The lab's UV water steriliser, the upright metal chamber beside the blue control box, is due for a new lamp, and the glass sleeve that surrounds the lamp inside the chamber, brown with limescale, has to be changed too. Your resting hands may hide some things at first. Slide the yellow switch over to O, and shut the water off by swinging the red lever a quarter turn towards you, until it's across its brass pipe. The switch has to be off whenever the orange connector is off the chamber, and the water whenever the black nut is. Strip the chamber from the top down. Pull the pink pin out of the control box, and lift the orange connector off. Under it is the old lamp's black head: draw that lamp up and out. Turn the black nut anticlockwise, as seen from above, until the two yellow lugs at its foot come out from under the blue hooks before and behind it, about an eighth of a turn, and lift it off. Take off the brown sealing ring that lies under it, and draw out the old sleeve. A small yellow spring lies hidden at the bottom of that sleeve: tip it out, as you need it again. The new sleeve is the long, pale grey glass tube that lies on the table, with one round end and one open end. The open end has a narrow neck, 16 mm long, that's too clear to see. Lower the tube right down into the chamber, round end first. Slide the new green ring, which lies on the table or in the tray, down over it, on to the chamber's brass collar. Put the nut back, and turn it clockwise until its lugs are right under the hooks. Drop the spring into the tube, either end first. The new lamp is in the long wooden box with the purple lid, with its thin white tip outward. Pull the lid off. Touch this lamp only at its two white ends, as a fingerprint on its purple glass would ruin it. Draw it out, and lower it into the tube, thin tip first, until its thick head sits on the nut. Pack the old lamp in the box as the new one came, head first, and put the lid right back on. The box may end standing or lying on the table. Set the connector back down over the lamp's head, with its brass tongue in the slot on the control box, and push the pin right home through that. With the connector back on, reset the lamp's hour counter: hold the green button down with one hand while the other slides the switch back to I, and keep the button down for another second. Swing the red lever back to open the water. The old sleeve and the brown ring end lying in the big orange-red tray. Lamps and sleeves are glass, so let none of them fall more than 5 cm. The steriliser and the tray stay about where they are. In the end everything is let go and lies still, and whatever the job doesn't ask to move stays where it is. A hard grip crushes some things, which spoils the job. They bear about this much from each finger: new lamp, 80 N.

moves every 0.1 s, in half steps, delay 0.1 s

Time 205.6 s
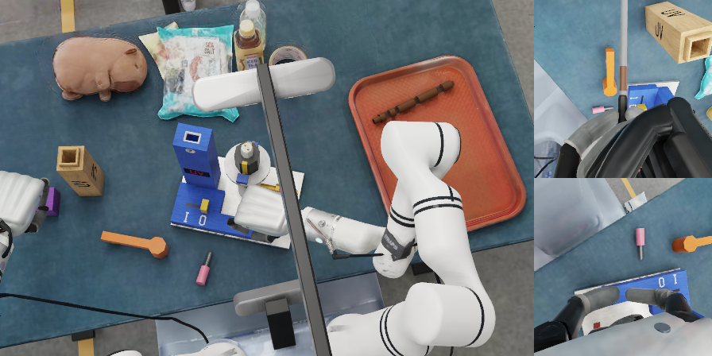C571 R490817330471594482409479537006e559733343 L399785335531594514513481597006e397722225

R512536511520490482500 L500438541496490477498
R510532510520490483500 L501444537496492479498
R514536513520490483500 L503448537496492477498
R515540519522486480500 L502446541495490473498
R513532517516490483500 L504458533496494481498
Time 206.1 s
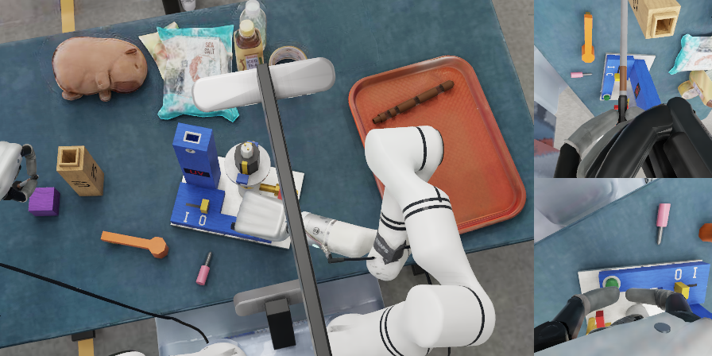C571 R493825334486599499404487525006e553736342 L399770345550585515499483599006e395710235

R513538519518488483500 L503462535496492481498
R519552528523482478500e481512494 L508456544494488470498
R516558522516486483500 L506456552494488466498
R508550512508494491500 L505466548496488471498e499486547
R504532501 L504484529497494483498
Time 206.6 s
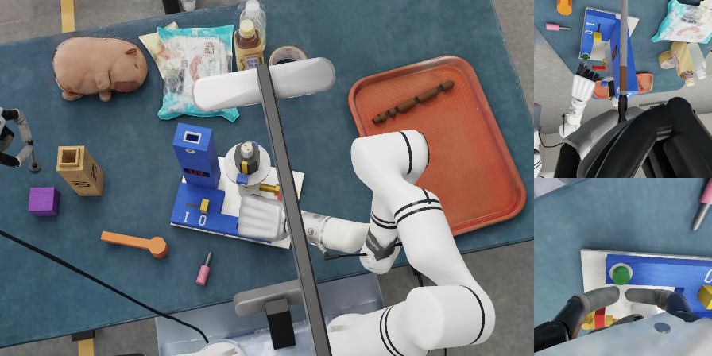C571 R496836339500599513401498513006e549738341 L400759356569570518485490598006e395701247

R502514500 L505490527497496485498
R502504502 L509492528496492479498
L509492528496492481498
L504496519496496487498
L503502515500498492498
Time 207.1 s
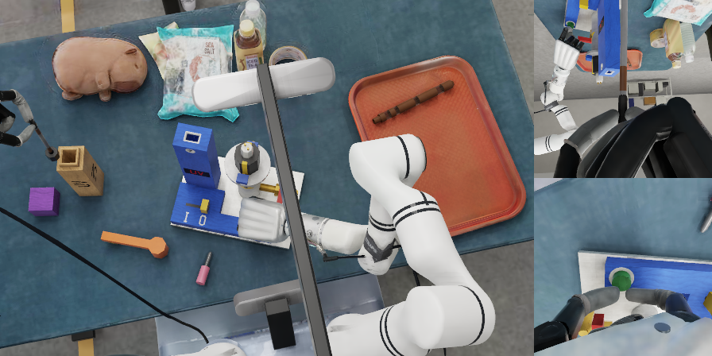C571 R496839339501599514401499513006e548741341 L401757364578559521477496597006e395700254

L506506511500498490498
L508508512498496489498
L504508513498496491498
L506508511498498489498
L506508511498498489498
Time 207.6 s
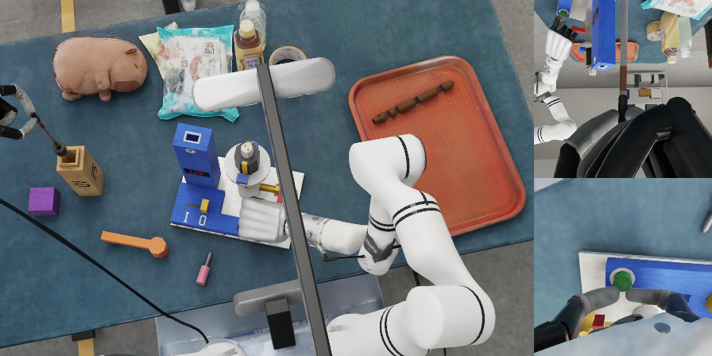C571 R497839339501599514401499513006e548741341 L401758367582553522474499597006e394702257

L507504507499498494498
L505500503
hold
hold
hold
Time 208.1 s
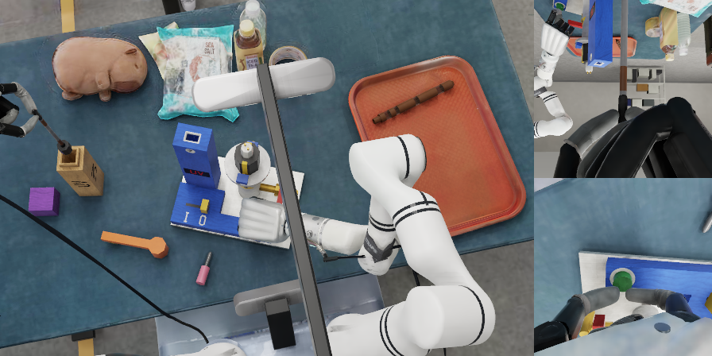C571 R497839339501599514401499513006e548741341 L401759368583551523473500596006e394703258

L502506498498502500498
L501512496
L501510496498500502498
L500510498
L498512500
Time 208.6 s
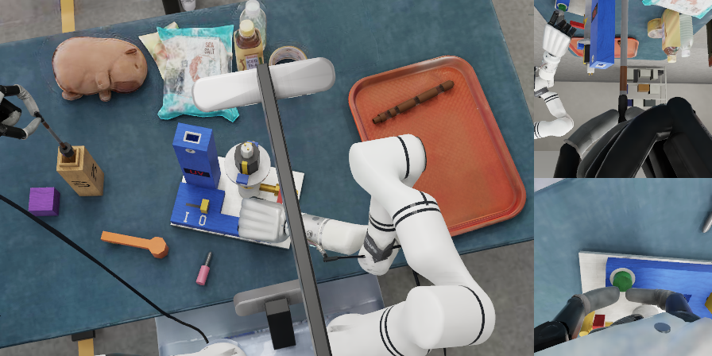C571 R497839339501599514401499513006e548741341 L402761368583551522473501596006e394703259

L498510500
L498512500
L498512500
L500510500
L500510500
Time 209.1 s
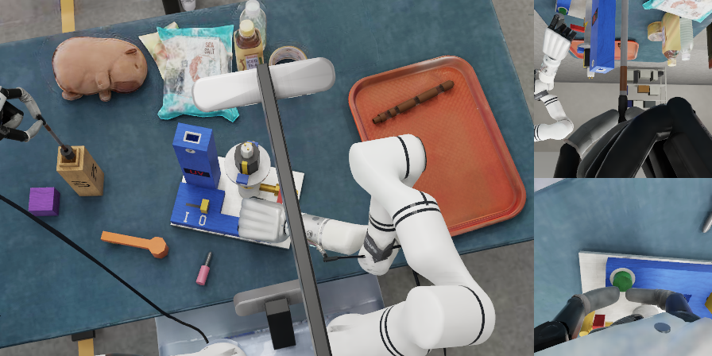C571 R497839339501599514401499513006e548741341 L402763368583551522473502596006e393705259

L500514498
L500512498
L500508500
L500508500
L500506500
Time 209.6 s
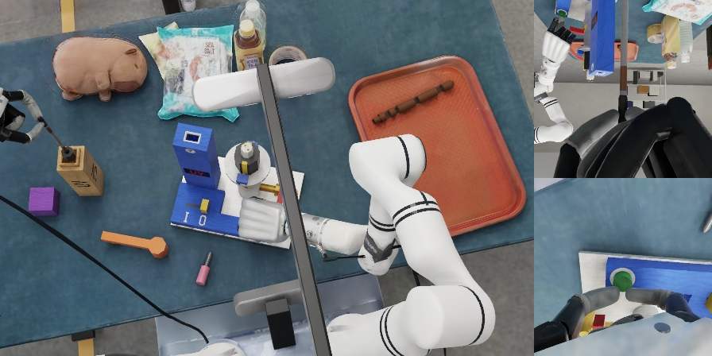C571 R497839339501599514401499513006e548741341 L402766368583551522473501596006e392707258

hold
hold
hold
L500524500
L500548500
L500566498
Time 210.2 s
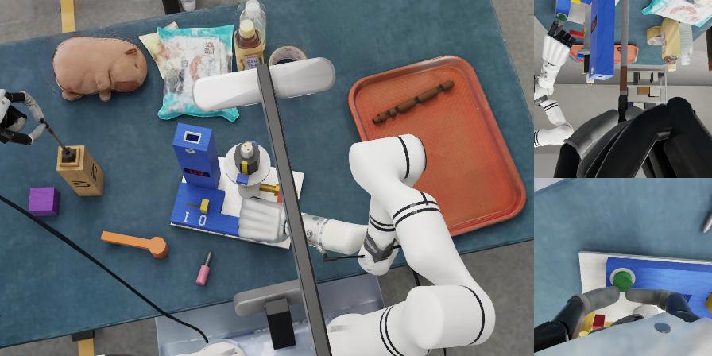C571 R497839339501599514401499513006e548741341 L402769368583552522474501596006e391710259

L500570500
L500548500
L500548500
L500560500
L500550498
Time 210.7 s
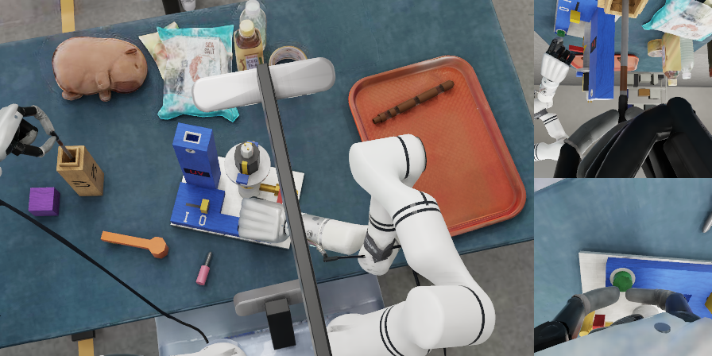C571 R497839339501599514401499513006e548741341 L402784368583552522474501596006e389722259

L498546500
L498550500
L500550498
L502538500
L502532500
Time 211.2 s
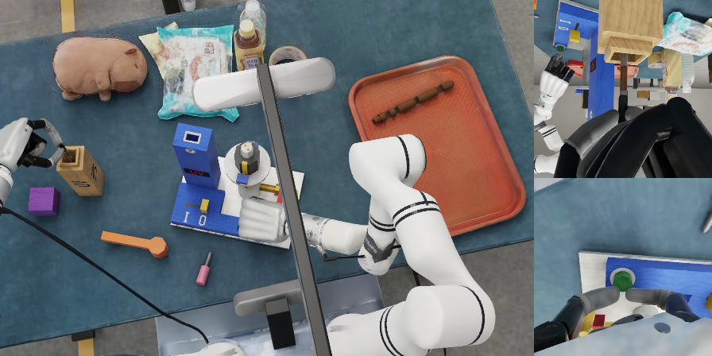C571 R497839339501599514401499513006e548741341 L402796367583552522473502596006e389734259

L500528500
L498522500
L500518500
L502512500
L502510500
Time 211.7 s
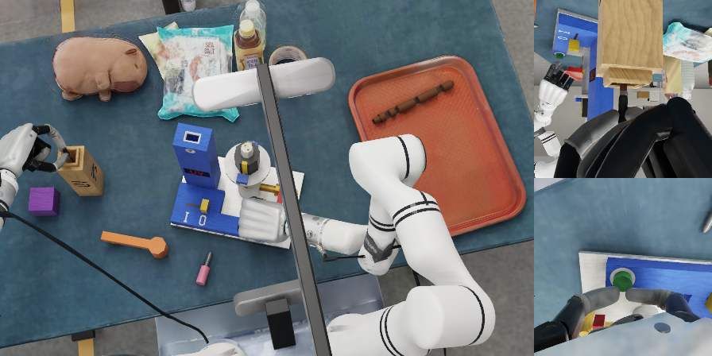C571 R497839339501599514401499513006e548741341 L402803367583551522473502596006e389739260

L500512500
L502514500
L500508500
L502504500
L500506500
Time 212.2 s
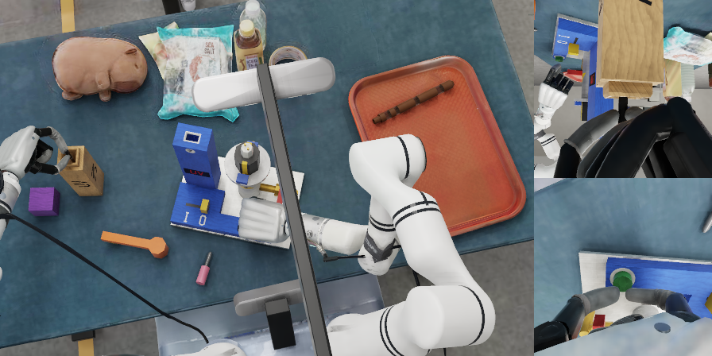C571 R497839339501599514401499513006e548741341 L402805367583551522473502596006e390741260

L500504500500502500524
L500500500500502500524
L502500500500500500515
L502500500500500500505
hold
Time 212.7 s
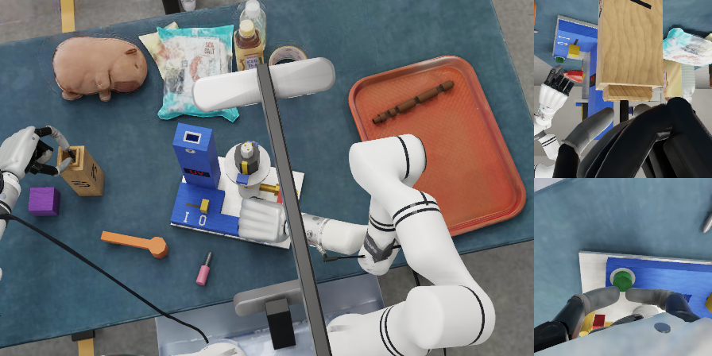C571 R497839339501599514401499513006e548741341 L401806367583551522473502596019e390741260

hold
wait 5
L500478500500500500505
L498456500500500500505
L475468491499504516540
L453496480496506530540
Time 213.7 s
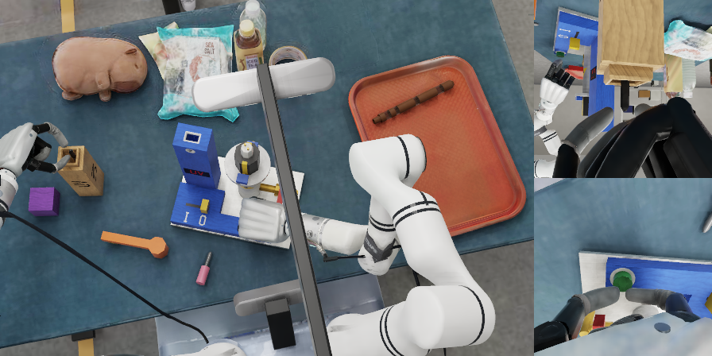C571 R497839339501599514401499513006e548741341 L401801367582553521474501597029e389738260

L448520475495508534537
L450532476495508534521
L458542475495508534511
L466548477495508534505
L471554480496508532500
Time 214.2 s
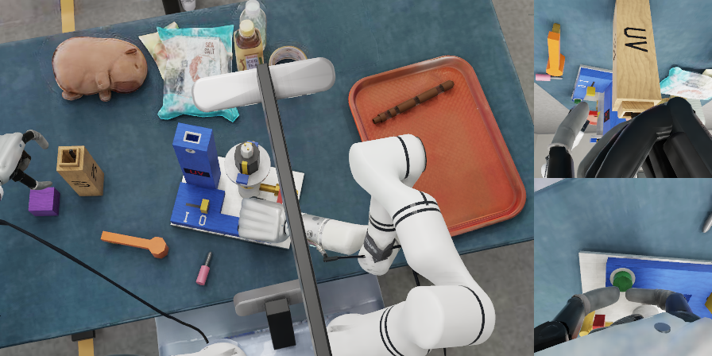C571 R497839339501599514401499513006e548741341 L390808361563576513482498598070e389736258

L477558483496510532500
L476562487496508532500
L474564489496508532500
L475562491497508528500
L477552493498506522500
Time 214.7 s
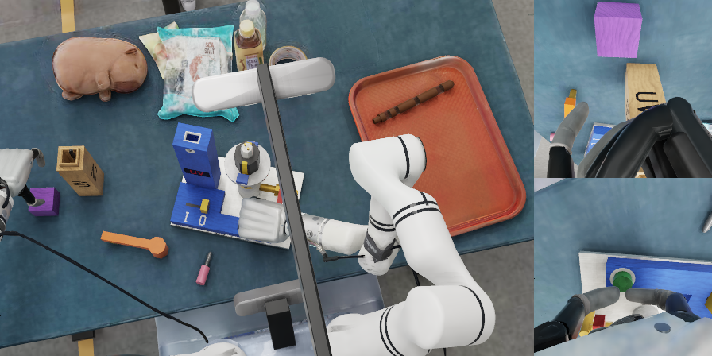C571 R497839339501599514401499513006e548741341 L383825357536593504494498600071e391746257

L481542494498502518500
L488526498498500510500
L490520498498502508500
L488520500498502510500
L494520501498502508500
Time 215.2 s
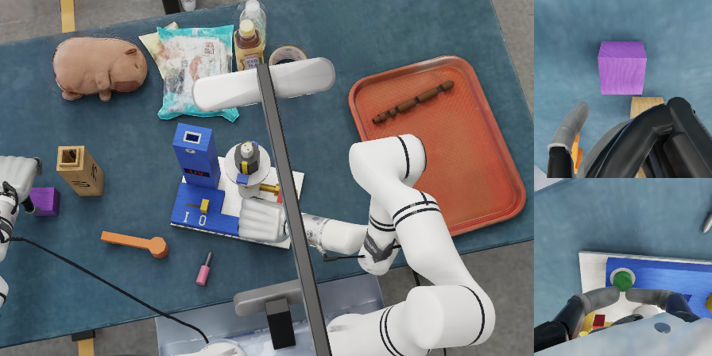C571 R497839339501599514401499513006e548741341 L379832356526597502496499600071e393752258

L494514501500502508500
L492512500501502506500
L492512498499500506500
L492512498499500506500
L496512501501502506500
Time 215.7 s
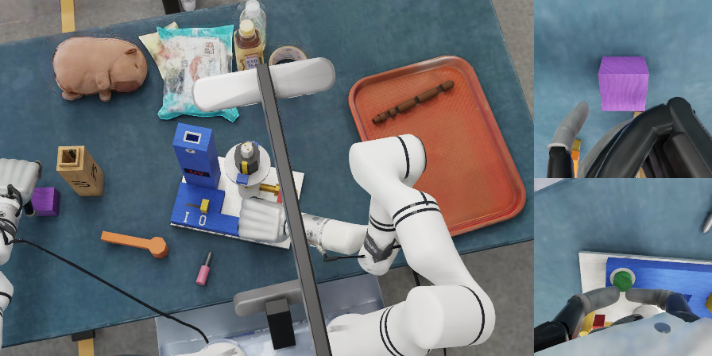C571 R497839339501599514401499513006e548741341 L377836356519598500497500600071e394755258

L498508502
hold
hold
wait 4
L502514500
L504526499
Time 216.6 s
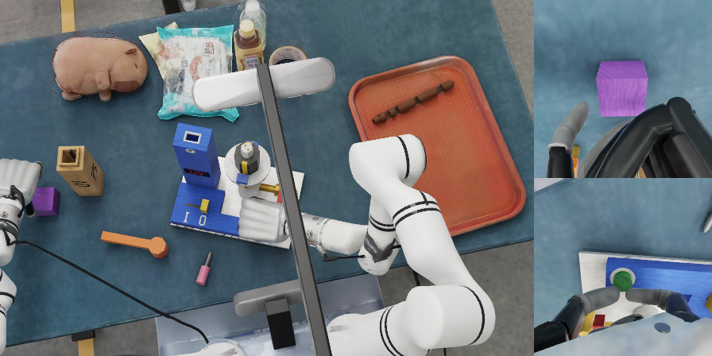C571 R497839339501599514401499513006e548741341 L377838356517599501498500600071e395757258

L506528499
L505516503
L504512503
L505512503
L505514503
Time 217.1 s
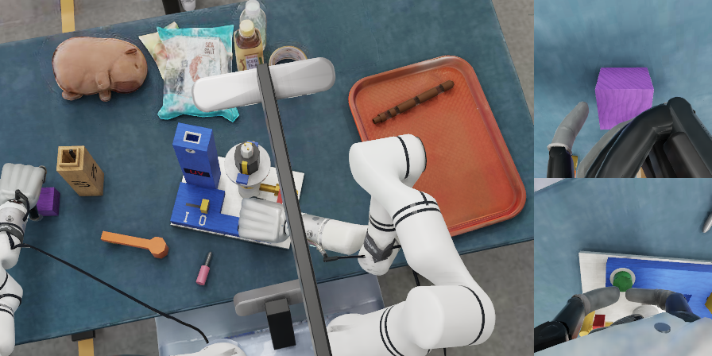C571 R497839339501599514401499513006e548741341 L377843356517599500498500600071e398762259

L505512505
L504512503
L504508503
L504504503500500500478
L503500505500500500478
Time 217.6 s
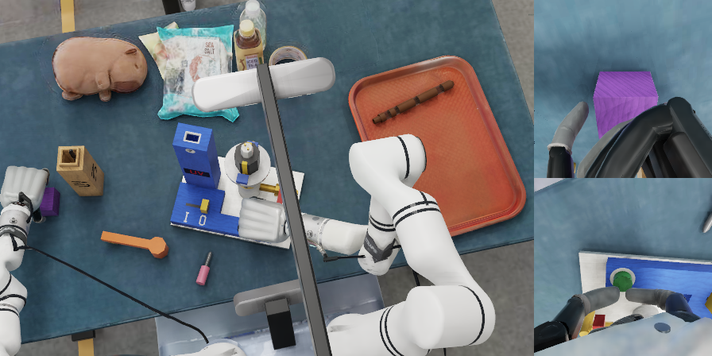C571 R497839339501599514401499513006e548741341 L378846356517598500498500600067e399764260

L501500504500500500460
L502498502500500500460
L502498502500500500460
L502500502500500500460
L500500500500500500460
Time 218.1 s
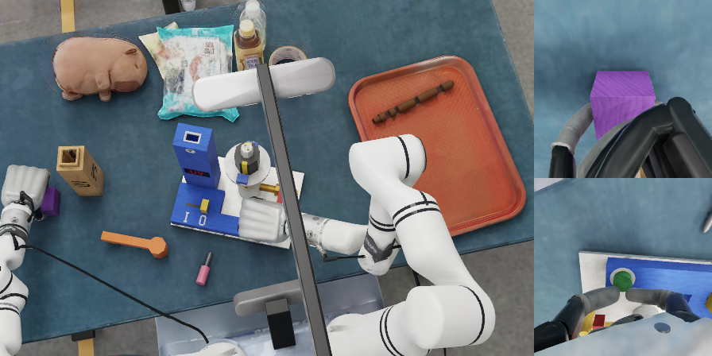C571 R497839339501599514401499513006e548741341 L378846356517599500498500600051e399764260

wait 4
L500472502
L500446502
L499416514499500506490
L504402523498502508490
L508390534500504510490
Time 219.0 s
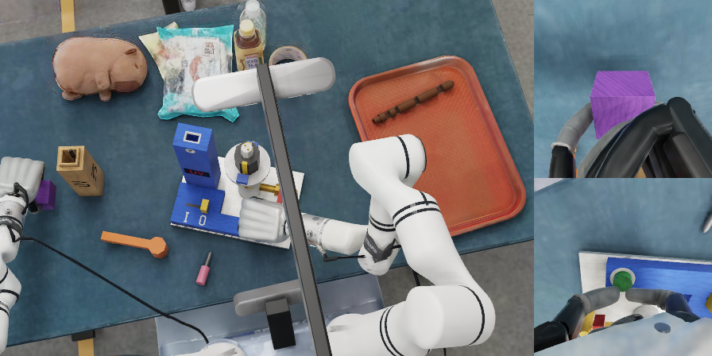C571 R497839339501599514401499513006e548741341 L379831359516599500498500600051e394751260

L508392534500504508490
L513392529499502506490
L518392524
L529392518
L538396516500502500490
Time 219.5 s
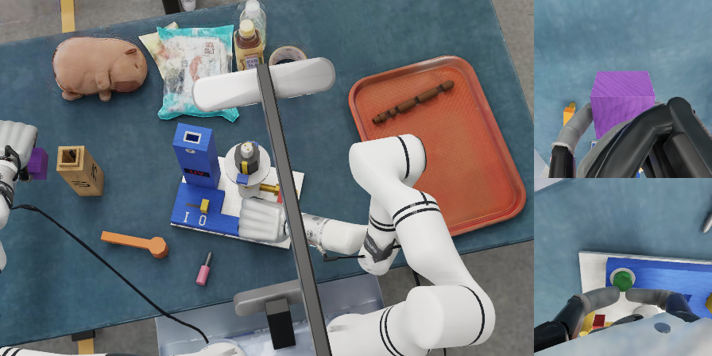C571 R497839339501599514401499513006e548741341 L383806365513599500499500600051e389728265

L559410512500502498490
L574422508501500496490
L560462504
L532492502e508482512
L516508499e504496509
